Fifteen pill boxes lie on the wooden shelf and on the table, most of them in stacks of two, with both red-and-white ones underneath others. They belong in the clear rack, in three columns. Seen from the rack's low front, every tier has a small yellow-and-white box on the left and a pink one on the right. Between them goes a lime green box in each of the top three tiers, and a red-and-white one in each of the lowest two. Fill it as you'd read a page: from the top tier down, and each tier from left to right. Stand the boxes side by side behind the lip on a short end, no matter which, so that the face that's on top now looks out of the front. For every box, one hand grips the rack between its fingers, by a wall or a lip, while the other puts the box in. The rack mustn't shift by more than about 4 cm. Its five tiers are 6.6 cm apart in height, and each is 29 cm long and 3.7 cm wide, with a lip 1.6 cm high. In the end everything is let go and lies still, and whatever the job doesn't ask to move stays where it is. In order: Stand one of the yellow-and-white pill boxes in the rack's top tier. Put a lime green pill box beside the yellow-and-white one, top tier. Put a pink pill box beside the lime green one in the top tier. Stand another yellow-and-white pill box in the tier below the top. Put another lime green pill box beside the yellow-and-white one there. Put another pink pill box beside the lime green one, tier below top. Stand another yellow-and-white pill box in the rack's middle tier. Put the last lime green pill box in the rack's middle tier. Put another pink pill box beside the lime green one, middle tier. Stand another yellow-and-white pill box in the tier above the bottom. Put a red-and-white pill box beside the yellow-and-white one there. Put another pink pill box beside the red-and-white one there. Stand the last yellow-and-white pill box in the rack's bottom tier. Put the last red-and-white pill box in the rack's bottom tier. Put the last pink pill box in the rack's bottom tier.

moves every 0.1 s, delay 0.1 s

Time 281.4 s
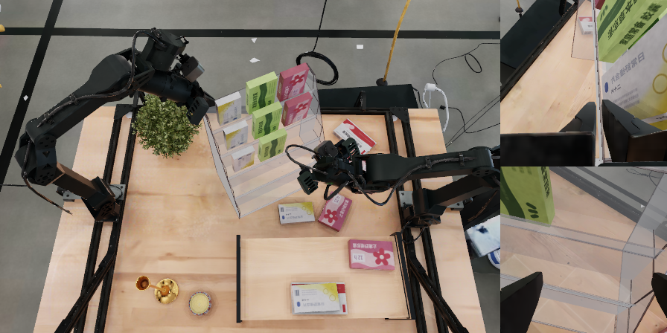C567 R544724354460569561578491562078 L478685373571569513541473413003

R559534513477485479500
R552540517477484478500
R546542518477484477500
R531540517480486478500
R519534514483487480500
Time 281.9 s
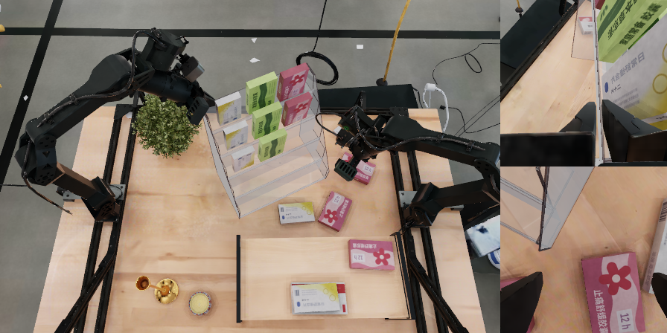C567 R571742361482597517557496582078 L478685373571569513541473413003

R510523510489491485500
R506514506493494491500
R502506502497498496500
R501503501
R500500500
